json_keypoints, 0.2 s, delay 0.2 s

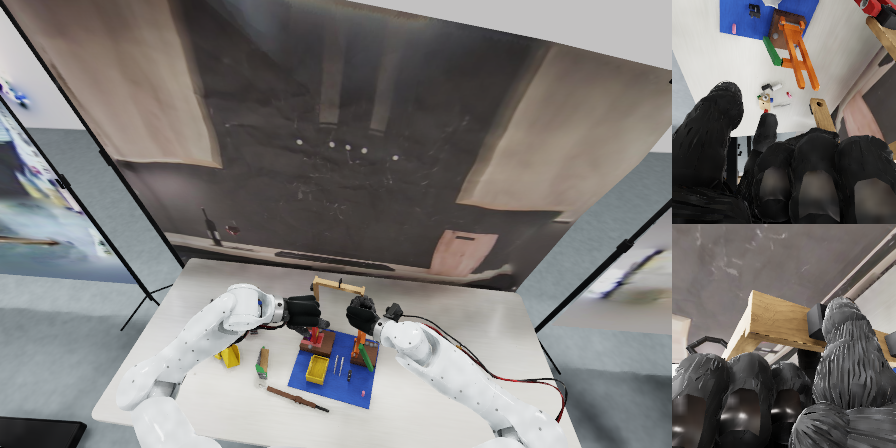R 479 -108 408, 81 -18 -56, -23 -97 -2, 18, tips -2 -125 182, -7 -162 181, -4 -125 121, 9 -127 110, 20 -126 101. L 362 34 421, -31 -28 -91, 62 -79 3, 25, tips 3 123 185, -2 165 184, 1 125 124, 13 124 111, 23 124 101. Camera -57 -39 1274, 71 3 -71, 5 -100 1
{"right": {"points": [381.6, -86.5, 474.9, 482.9, -89.6, 407.9, 474.3, -126.3, 407.1], "thumb": [-1.6, -125.0, 182.0], "index": [-7.2, -161.6, 180.8], "middle": [-3.8, -124.9, 120.6], "ring": [8.8, -127.4, 110.5], "little": [19.9, -125.6, 100.5]}, "left": {"points": [398.7, 67.5, 530.1, 375.8, 16.5, 421.6, 348.2, 51.8, 420.1], "thumb": [2.6, 122.7, 185.2], "index": [-2.3, 165.4, 183.7], "middle": [1.1, 124.5, 124.0], "ring": [12.8, 124.4, 111.1], "little": [23.3, 123.7, 101.1]}}

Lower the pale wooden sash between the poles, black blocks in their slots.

{"right": {"points": [382.1, -86.7, 463.1, 481.1, -98.0, 395.5, 476.5, -117.5, 395.1], "thumb": [-1.6, -125.5, 181.8], "index": [-7.2, -161.7, 180.8], "little": [19.8, -125.6, 100.5]}, "left": {"points": [398.5, 67.6, 530.1, 376.7, 15.2, 421.6, 346.8, 53.4, 420.0], "thumb": [3.4, 123.2, 184.8], "index": [-1.9, 164.7, 183.4], "little": [23.3, 123.7, 101.2]}}
